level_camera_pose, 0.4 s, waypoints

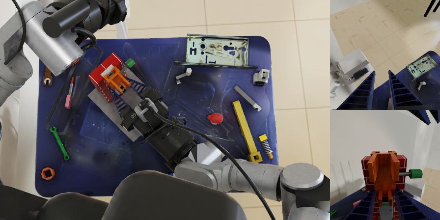R -119 988 251, -71 -1 71, 71 1 71, 38. L -105 856 434, 37 64 68, 87 2 -50, 29. Camera 1166, 0 98 18, 100 0 0
R470747313429499571571501571038 L474714358537564568587502450029

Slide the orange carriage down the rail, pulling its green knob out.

R470748313429499571571501571000 L474714358537564568587502450030
